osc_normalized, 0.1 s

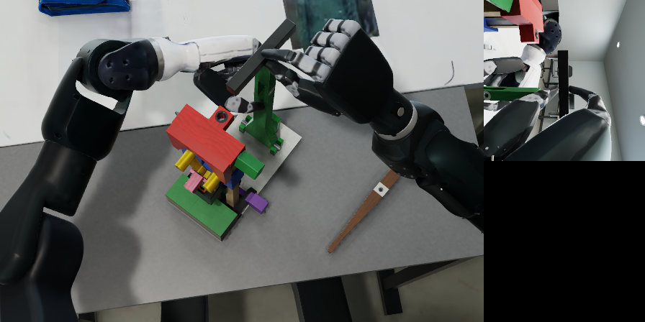R 488 -34 343, 53 84 -7, 4 6 100, 14, tips 19 95 171, 20 130 188, 2 93 123, -16 98 125, -34 101 121. L 501 -43 184, -60 -63 -49, 71 -70 3, 15, tips 11 94 168, 13 132 178, 20 94 118, 37 92 111, 53 94 119. Camera 182 26 1018, 27 -3 -96, -11 -99 0

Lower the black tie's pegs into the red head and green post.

[-0.030, 0.040, -0.011, 0.014, -0.001, 0.028, 1.00, 0.000, 0.000, 0.000, 0.000, 0.000, 0.000, 0.000, 0.000, 0.000, 0.000, 0.000, 0.000, 0.000, 0.000, 0.000, 0.000, 0.000, 0.000, 0.000, 0.000, 0.000, 1.00, 0.000, 0.000, 0.000, 0.000, 0.000, 0.000, 0.000, 0.000, 0.000, 0.000, 0.000, 0.000, 0.000, 0.000, 0.000]
